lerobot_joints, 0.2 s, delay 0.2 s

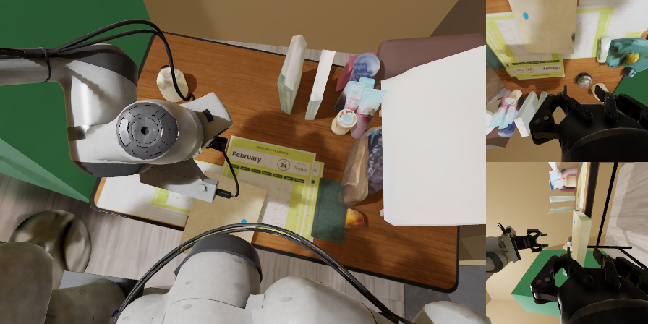R joints 68 61 36 -129 -89 58 94, 138 46 9, 100 -1 1, 1 1 -100, 59. L joints -88 -32 62 -155 68 141 -72, 397 101 174, 37 -1 -93, 15 99 4, 70. Camera 128 -28 856, 31 4 -95, 13 -99 0
{"right_j1.pos": 68.3, "right_j2.pos": 61.3, "right_j3.pos": 36.1, "right_j4.pos": -129.1, "right_j5.pos": -88.8, "right_j6.pos": 57.8, "right_j7.pos": 93.9, "right_grip.pos": 67, "left_j1.pos": -88.2, "left_j2.pos": -32.4, "left_j3.pos": 62.1, "left_j4.pos": -155.5, "left_j5.pos": 68.1, "left_j6.pos": 141.1, "left_j7.pos": -71.9, "left_grip.pos": 80}

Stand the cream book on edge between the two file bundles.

{"right_j1.pos": 67.3, "right_j2.pos": 60.4, "right_j3.pos": 35.0, "right_j4.pos": -130.6, "right_j5.pos": -91.4, "right_j6.pos": 59.0, "right_j7.pos": 93.0, "right_grip.pos": 62, "left_j1.pos": -66.8, "left_j2.pos": -61.5, "left_j3.pos": 50.7, "left_j4.pos": -162.9, "left_j5.pos": 65.8, "left_j6.pos": 125.5, "left_j7.pos": -52.4, "left_grip.pos": 80}
